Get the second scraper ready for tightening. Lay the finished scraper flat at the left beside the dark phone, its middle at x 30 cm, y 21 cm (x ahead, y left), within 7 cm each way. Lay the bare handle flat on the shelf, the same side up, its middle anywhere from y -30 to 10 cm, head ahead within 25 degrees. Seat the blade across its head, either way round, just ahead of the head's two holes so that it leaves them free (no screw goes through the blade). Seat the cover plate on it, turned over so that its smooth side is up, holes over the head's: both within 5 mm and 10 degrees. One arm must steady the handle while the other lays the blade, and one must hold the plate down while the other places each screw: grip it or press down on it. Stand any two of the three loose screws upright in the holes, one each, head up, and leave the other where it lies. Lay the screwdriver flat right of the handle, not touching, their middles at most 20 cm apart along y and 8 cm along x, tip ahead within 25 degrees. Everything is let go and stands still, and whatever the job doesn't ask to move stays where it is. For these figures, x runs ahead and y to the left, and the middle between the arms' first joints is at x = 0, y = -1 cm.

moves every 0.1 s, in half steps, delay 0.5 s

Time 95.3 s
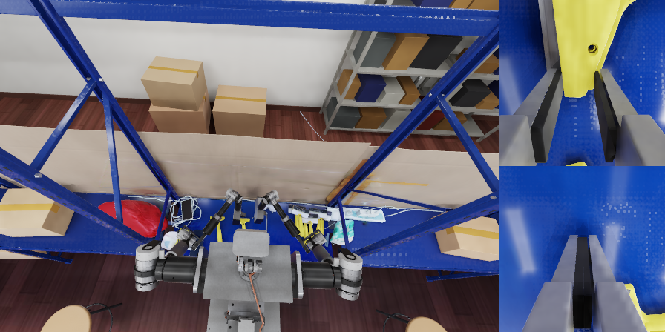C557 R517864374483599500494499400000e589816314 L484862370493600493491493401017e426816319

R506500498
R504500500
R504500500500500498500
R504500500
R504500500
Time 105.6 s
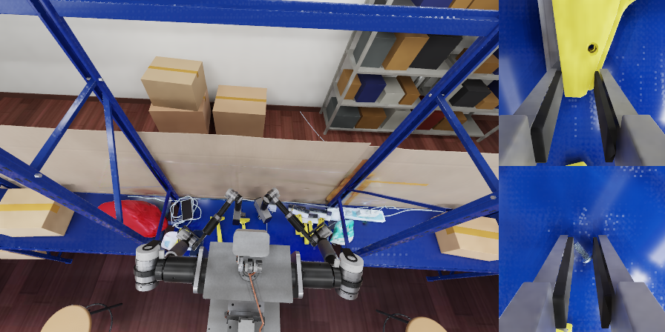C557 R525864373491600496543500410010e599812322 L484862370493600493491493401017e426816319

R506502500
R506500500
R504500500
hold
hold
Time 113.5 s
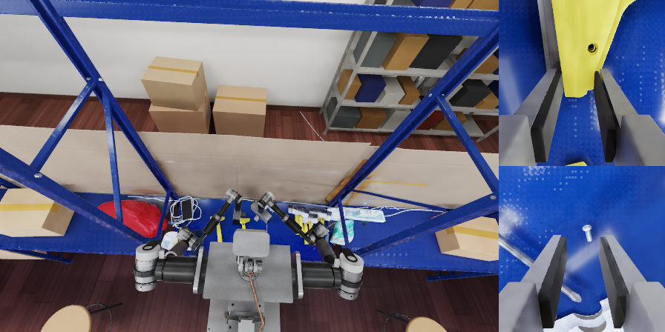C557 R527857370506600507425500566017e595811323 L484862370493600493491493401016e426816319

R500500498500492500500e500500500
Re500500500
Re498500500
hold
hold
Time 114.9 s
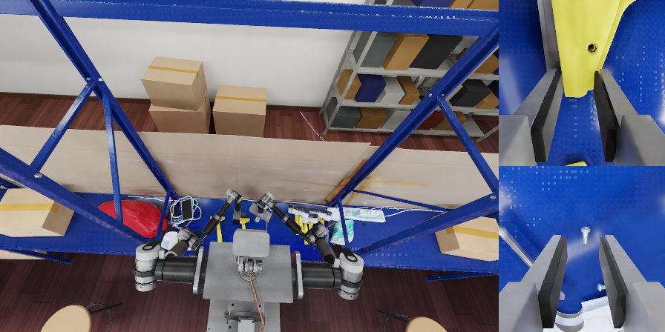C557 R526858370506599508416501554017e595812323 L484862370493600493491493401016e426816319

R498506500
R498506500
R500506500
R500506500
R500504500
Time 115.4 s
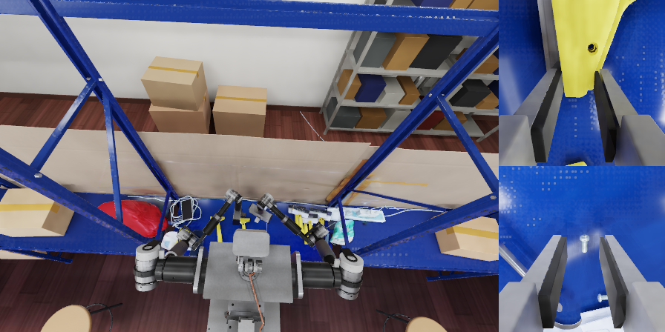C557 R526860370506599508416501554017e595812322 L484862370493600493491493401016e426816319

R500504500
R498504500
R500506498
R500506500
R498504500
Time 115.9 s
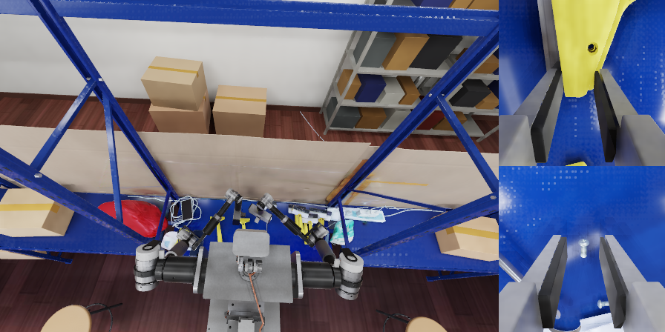C557 R526861370506599508416501554017e595812321 L484862370493600493491493401016e426816319

R500504500
R500504500
R500504500
R500504500
hold
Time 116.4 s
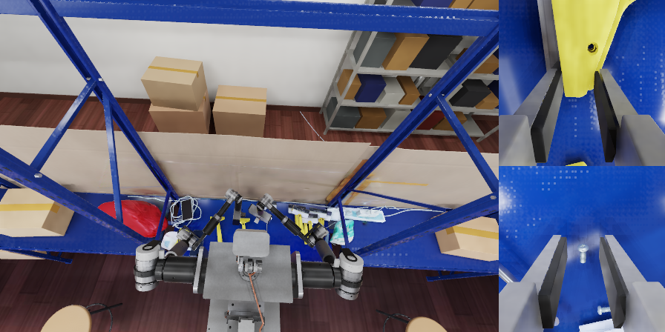C557 R526863370506599508416501554017e595813321 L484862370493600493491493401016e426816319

hold
hold
hold
R500502498
R500504498
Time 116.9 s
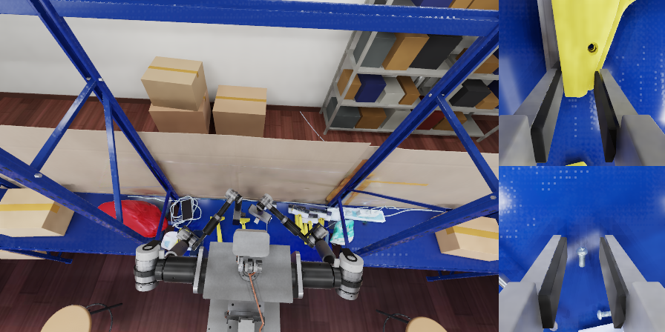C557 R526864370506599508416501554017e595813321 L484862370493600493491493401016e426816319

R500504498500498498500
R500504498
R500504500
hold
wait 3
R500502500
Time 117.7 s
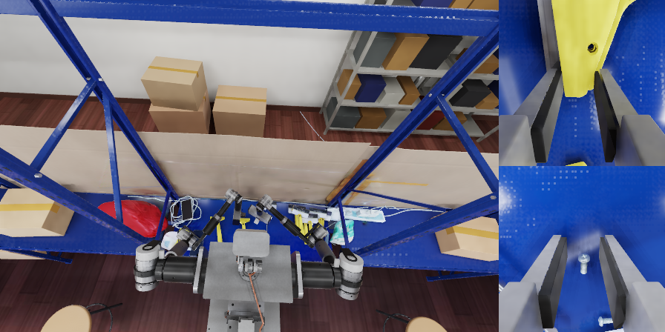C557 R526865370507599508415501553017e595813321 L484862370493600493491493401016e426816319

R500504500
hold
hold
hold
hold
R500500500500498500495
R498498500500498500495
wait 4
R500490500500502500500
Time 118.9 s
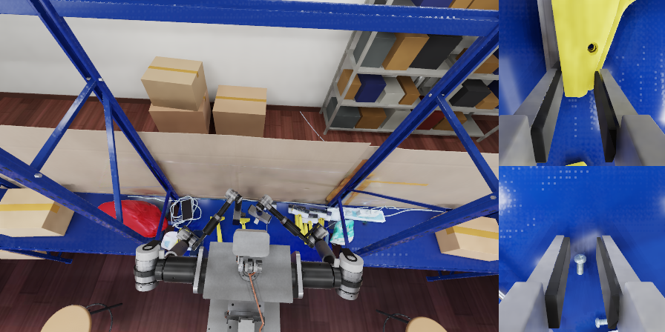C557 R525865370506599509415501552013e594813321 L484862370493600493491493401016e426816319

R500482502
R498488502
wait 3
R500502500
R500504502
R500504502498502500500
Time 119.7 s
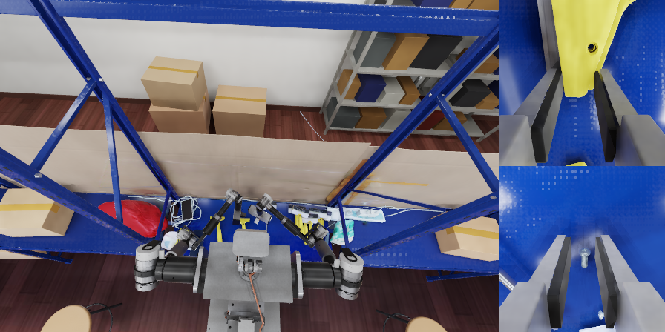C557 R526863370507599508415502553013e594813321 L484862370493600493491493401016e426816319

R500504502
hold
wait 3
R500502500
R502504498
R502504498500498500500
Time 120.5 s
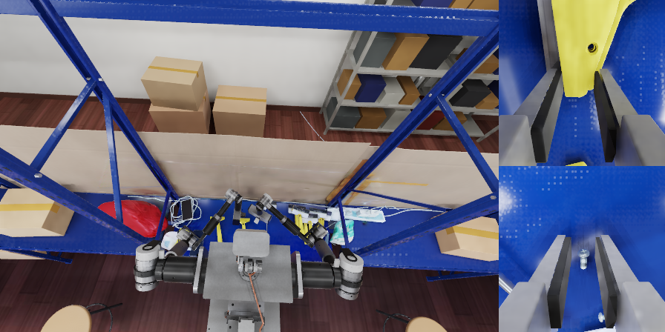C557 R526864370507599507416502554013e594812321 L484862370493600493491493401016e426816319

R500504500
R500506500500498498500
R500506498
R502504498
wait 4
R500502500
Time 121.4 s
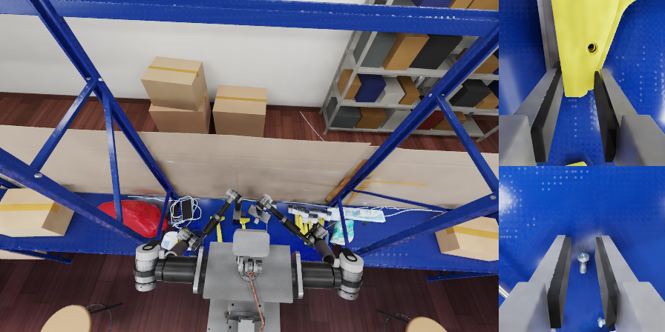C557 R526865370508599508415502552012e594813321 L484862370493600493491493401016e426816319

R500504500
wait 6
R500498498
hold
hold
hold
hold
R500500500500498500495
R500500502500498500495
R502500502500500500495
R502500500500500500495
hold
hold
hold
R498488500500500500508
R498476500
R500478500502500502500
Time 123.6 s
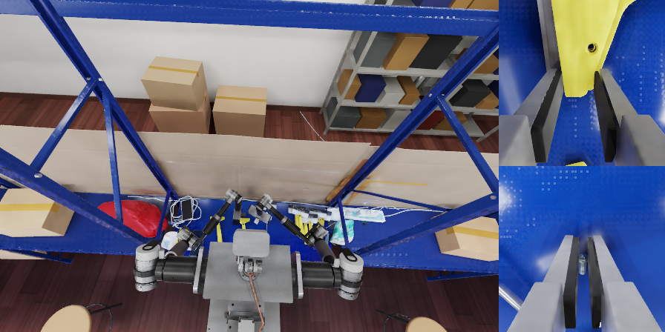C557 R526865370507599508415502552005e594813321 L484862370493600493491493401016e426816319

R498478502
R500474500
R498476500
R498488502
hold
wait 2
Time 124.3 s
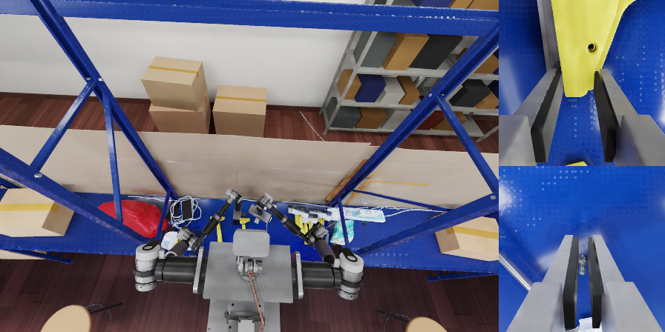C557 R526859370507599508414502552005e594812322 L484862370493600493491493401016e426816319

L498500500496504498500
L498498502490508499500
L498498502494504498500
hold
hold
hold
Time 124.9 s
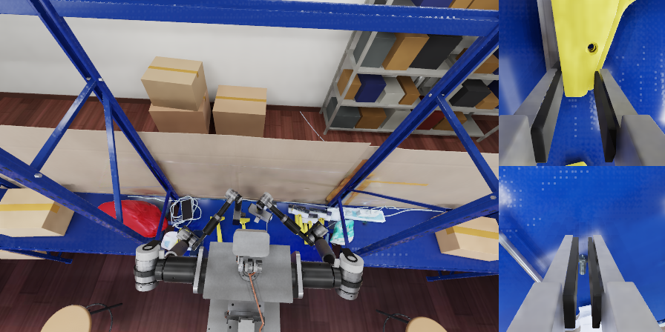C557 R526858370507599508414502552005e594811323 L485862370494599492489491401016e426816319

hold
R492500494497506510500e505506490
R477496485486524531500e512520469
R469488480474544549500e519530447
R473476489471554558500e523534437
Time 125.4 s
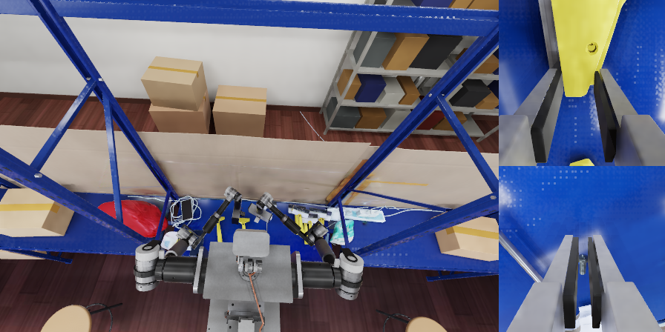C557 R526858370507599508415502552005e595812321 L484861370494599490487489401016e426815321

R488472503473552551500e523530441
R502480506482534533500e516518459
R504494502493512512500e507508482
hold
hold
hold
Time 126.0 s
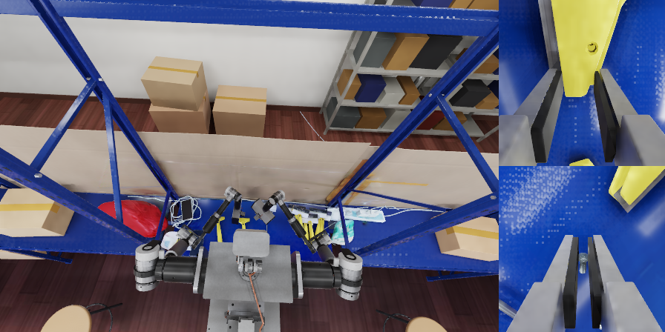C557 R518853367465593494445484582005e598817313 L484861370494599490487489401016e426815321

hold
R484500493493518514500e496512470
R457494484470558546500e489534404
R463494486453586564500e485542357
R494500494461570550500e490528376
R506504496481530521500e495510444
R502504496496504502500
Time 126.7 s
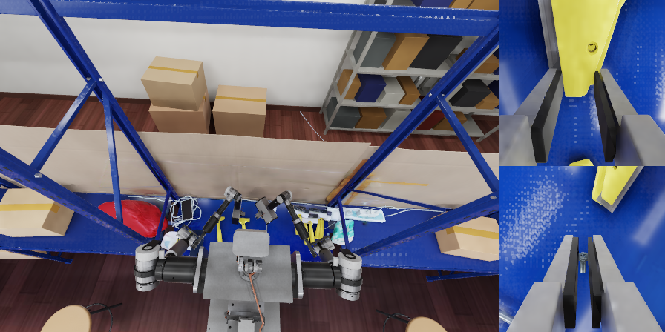C557 R517852368454589494456483588005e599820304 L484861370494599490487489401016e426815321

hold
hold
hold
hold
L502502500
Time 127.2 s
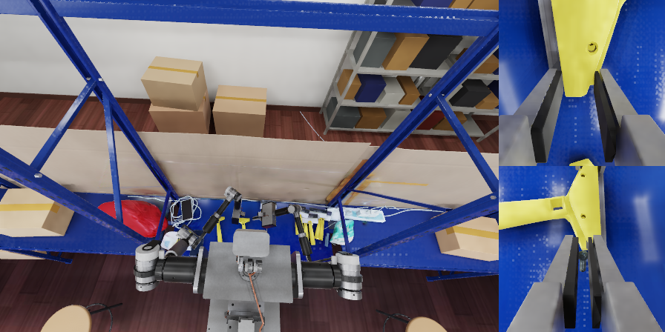C557 R513851366426567503505501600005e597826284 L484861370494599490487489401016e426815321

L504502500
L504500500498500498500
L506500500
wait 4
R492500500500500504500e496500496
R472502499501496514500e484500491
R450506497503492526500e471500485
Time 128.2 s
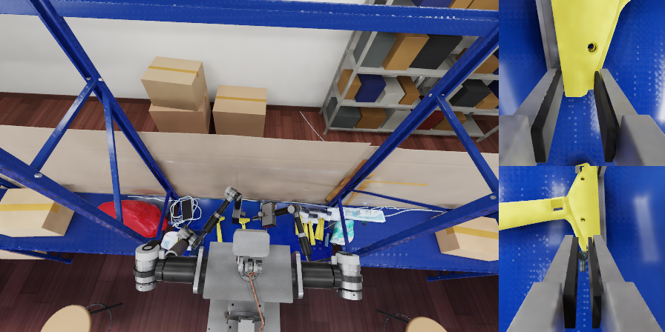C557 R513851366426567503505501600005e596826283 L485862370495599489487488402016e427815321

R436508497504494534500e461500480
R432510497504496538500e455498478
R434510501504500538500e453498478
R444512503502506534500e457496478
R458510504501508526500e467496482
R476508501501504514500e479498489
R490504499e492498496
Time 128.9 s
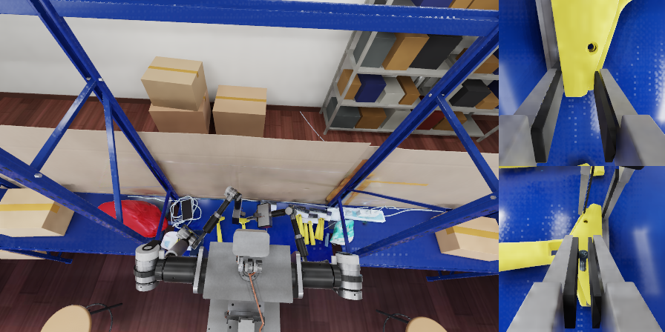C557 R497852366410543502500496600005e589826280 L485862370495599489487488402016e427815321

hold
hold
hold
hold
R500502500
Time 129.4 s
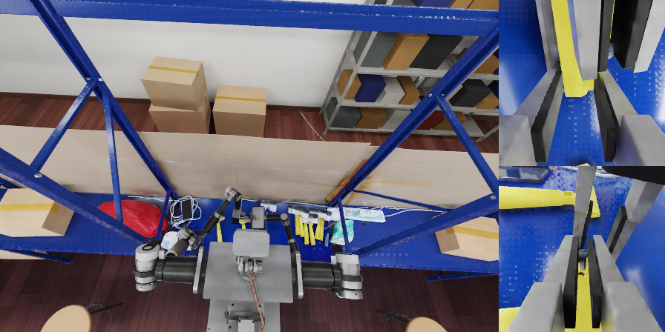C557 R490854367404528505504495600005e582825277 L485862370495599489487488402016e427815321

R498504500
R498504500
R498504500
R496504500500502500500
R496504500
R498504498
R498504498
R498504500e512502499
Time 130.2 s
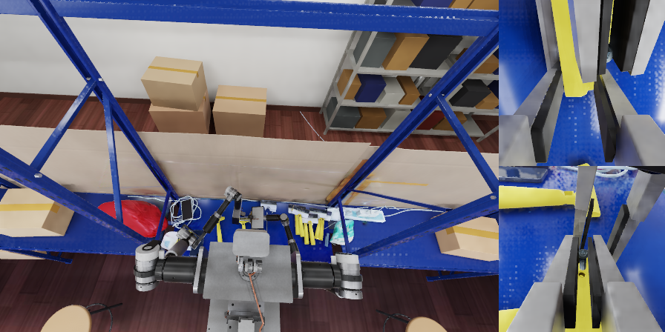C557 R489855367404528505504495600005e581825277 L485862370495599489487488402016e427815321

Re514502501
hold
hold
hold
hold
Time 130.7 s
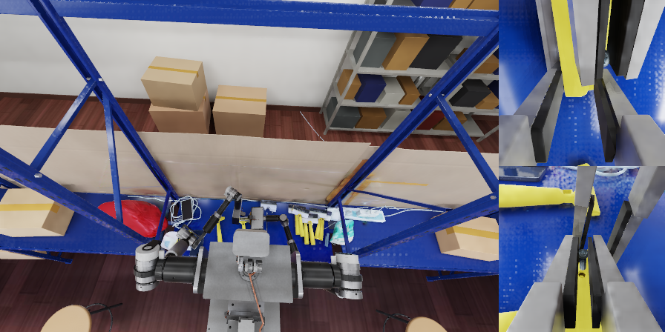C557 R488856366404528506505495600005e581825276 L485862370495599489487488402016e427815321

R500502500
R500504500
R500504500
R500506500502502500500
R500506500
R500506498
R500504500
R500504500502500498500
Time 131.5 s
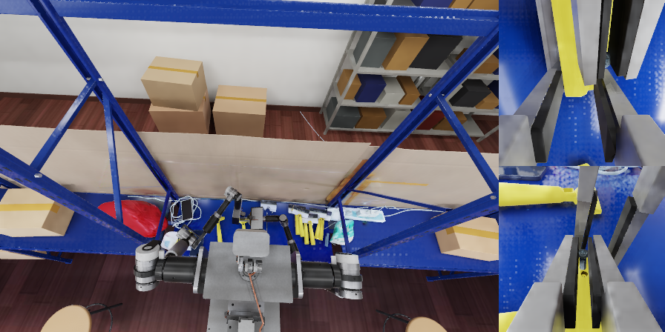C557 R488856367404528506505495600005e582825276 L485862370495599489487488402016e427815321

R500504500
hold
Re510502503
Re510502503
hold
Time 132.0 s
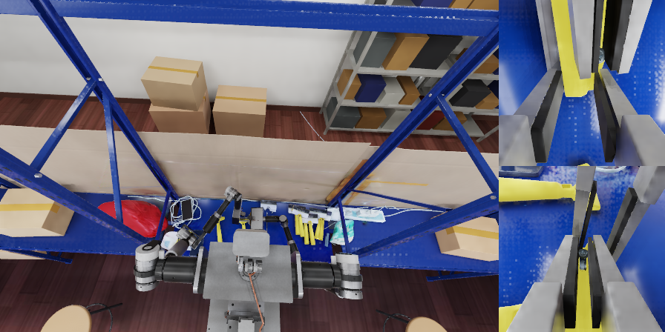C557 R488858367404529508506494600005e583825276 L485862370495599489487488402016e427815321

hold
hold
hold
hold
hold
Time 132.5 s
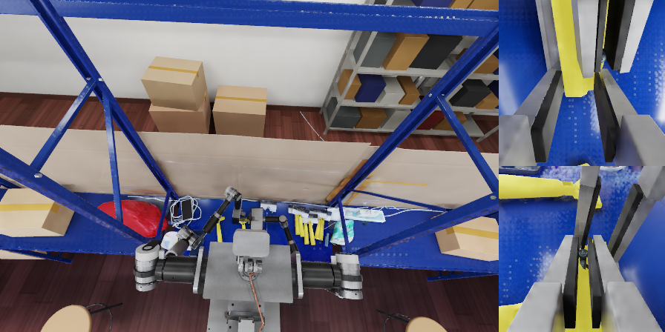C557 R488858367405529508506493600005e584825276 L485862370495599489487488402016e427815321

hold
hold
hold
hold
R500500502500498500514
R500500500500498500506
R500498500500500500495
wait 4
R508492500504498500500
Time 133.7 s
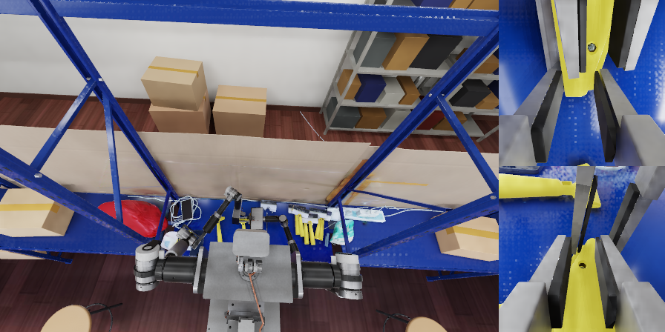C557 R488858367405529507505493600011e584825277 L485862370495599489487488402016e427815321

R516484497506496500500
R514490499
R504498502
hold
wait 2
R506498498508494494500e506500506
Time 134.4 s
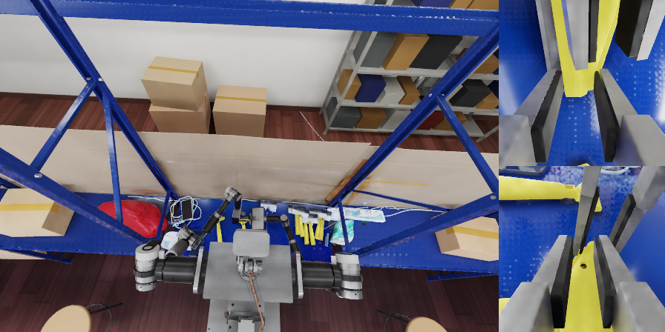C557 R490856366404529506503491600011e585826277 L485862370495599489487488402016e427815321

R520494493527476481500e518500531
R546494494548456463500e533496560
R580500506559444449500e544490582
R615502522561438441500e551484594
R640496539557442437500e551476596
R647486551549452439500e548474584
R627480548534466450500e540476568
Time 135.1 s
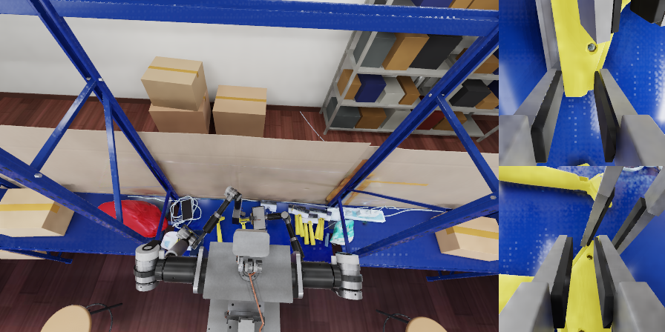C557 R498856364413548492474468591011e591824286 L485862370495599489487488402016e427815321

R578482534518482469500e524482543
R527490515507494490500e509494516
R504498502
hold
hold
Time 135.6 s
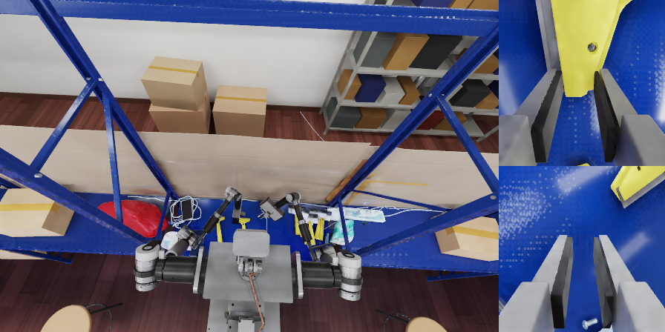C557 R531854373453587489423465553011e600821303 L485862370495599489487488402016e427815321

hold
R504506502504496494500e498500502
R516520505511488477500e494498508
R531528510520480463500e491496512
R541524516526474455500e489494515
R545514522524476453500e489494517
R537502524522480459500e489494517
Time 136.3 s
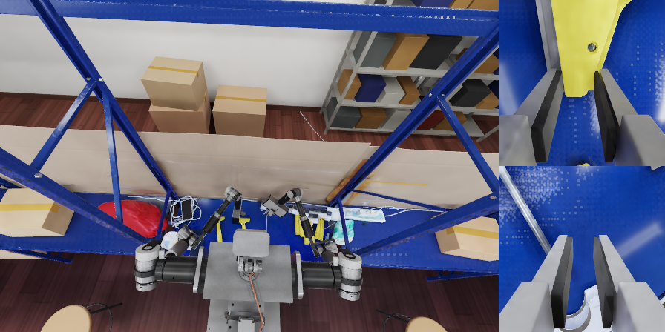C557 R536854375459591491418468548011e602819308 L485862370495599489487488402016e427815321

R523496517515486475500e495496510
R506498506506496492500e498498504
hold
hold
hold
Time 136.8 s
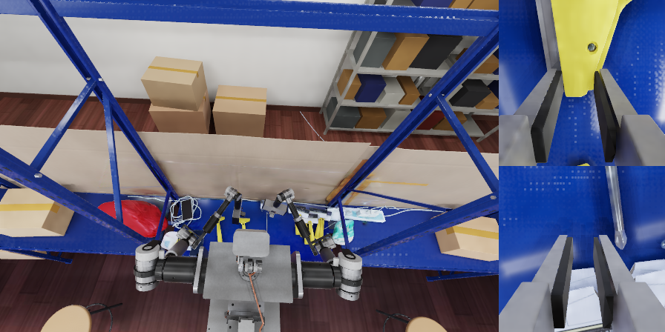C557 R547859380499600507403497525011e601818311 L485862370495599489487488402016e427815321

hold
R500502500500500500505
R502506500498500500505
R502506500
R500506498
R500506498
R502506500
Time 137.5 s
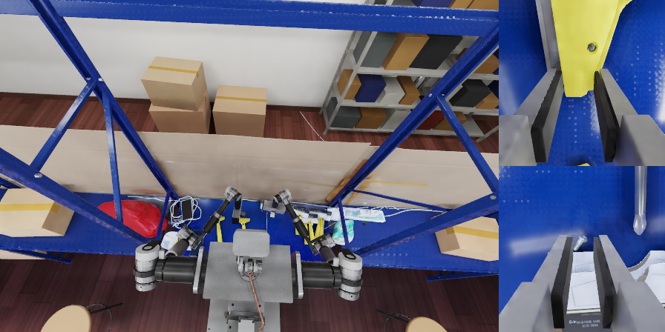C557 R548859380503600509403500523014e600817312 L485862370495599489487488402016e427815321

R502506500
R500506498500498498500
R500506498
R500506500
R500506500
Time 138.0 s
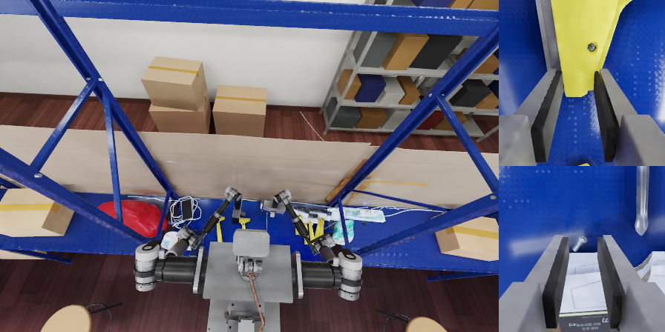C557 R548860381503600509403500523015e600817312 L485862370495599489487488402016e427815321

R500506498
R502506498
R502504500
R502504500
hold
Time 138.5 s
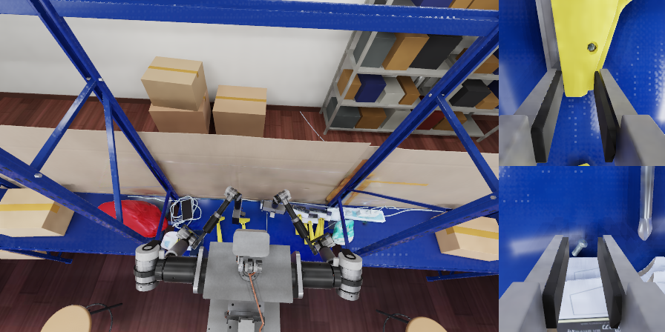C557 R548861380503600509403501523015e600818311 L485862370495599489487488402016e427815321

hold
hold
hold
R498504498498502500500
R498504498
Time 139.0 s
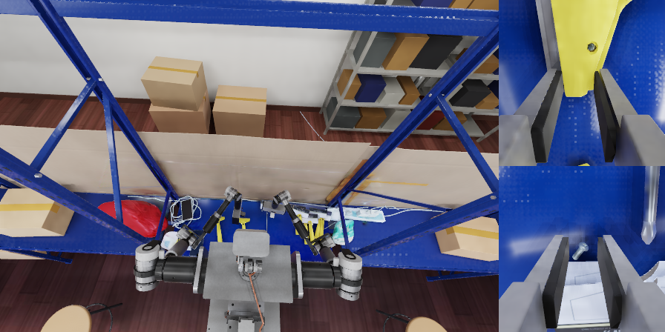C557 R548862380503600509403501523015e600818311 L485862370495599489487488402016e427815321

R498504498500504500500
R500504498
R498504498502504500500
R498504498
R500504498
R502502502
R502502504
R502502504
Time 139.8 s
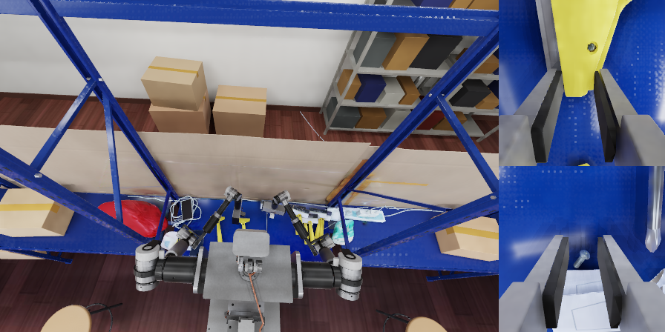C557 R548864380504600509403502526015e600818310 L485862370495599489487488402016e427815321

R502500504502502500500
hold
hold
hold
hold
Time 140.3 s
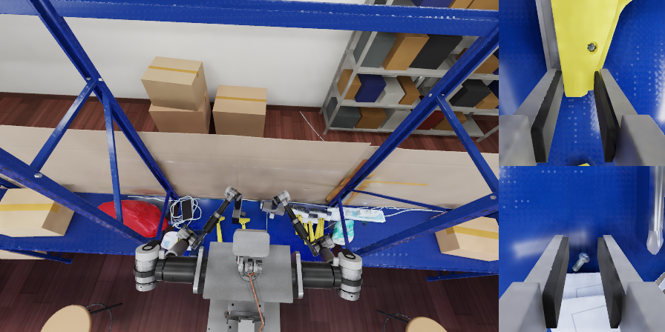C557 R548864380504600509403501526015e600818310 L485862370495599489487488402016e427815321

hold
R502502500
R500504502500498500500
R500504502498496500500
R500504502
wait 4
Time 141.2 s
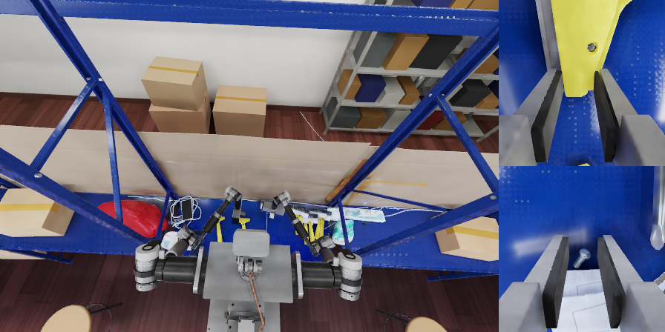C557 R548865380504600509403501526015e600818310 L485862370495599489487488402016e427815321

R502500500500498500495
R502500500500498500495
R500500500500500500495
R500500500500500500495
R500500500500500500495
R500500500500500500495
R500500500500500500495
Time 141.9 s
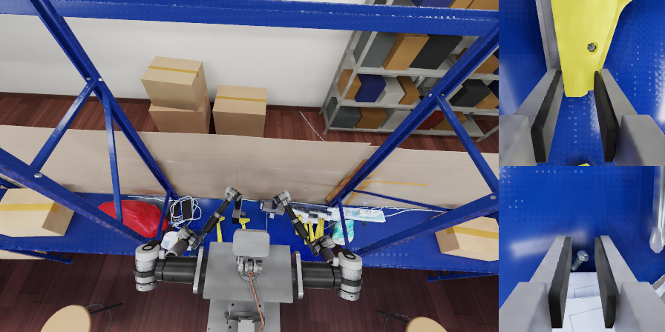C557 R548865381503600509403501525009e600818310 L485862370495599489487488402016e427815321

R500500500500500500495
R500500500500500500508
R500496498
R500492496
R500494494
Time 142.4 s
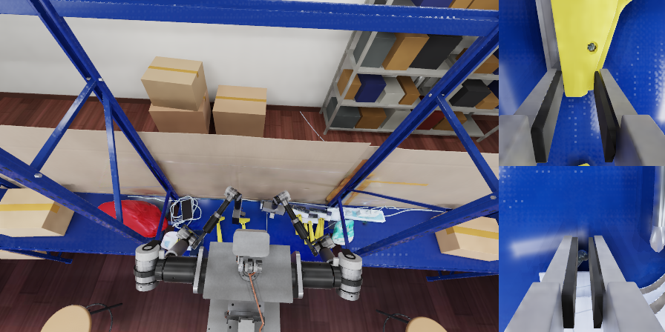C557 R548865381503600509403501525006e600818310 L485862370495599489487488402016e427815321

R500500494
R500502494
R500502494
R500500496
R500500496
R500502496
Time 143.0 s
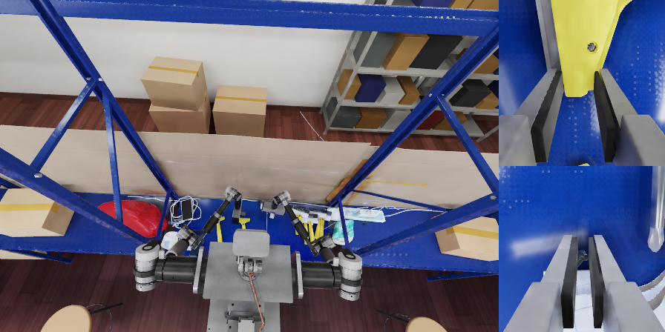C557 R548864380504600509403501525006e600818310 L485862370495599489487488402016e427815321

R500502496
R502500496
R500500494
R500502494
R500502496
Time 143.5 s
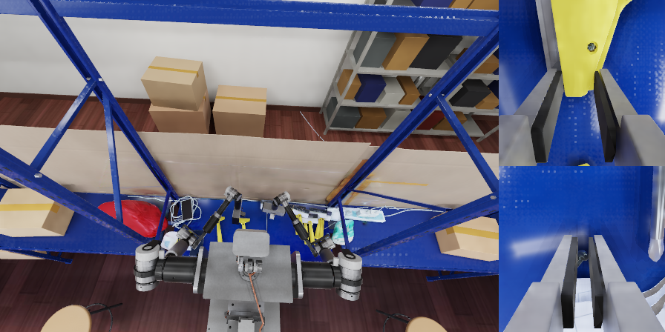C557 R548864378503600509403501525006e601819309 L485862370495599489487488402016e427815321

R500500496
R500500496
hold
hold
hold
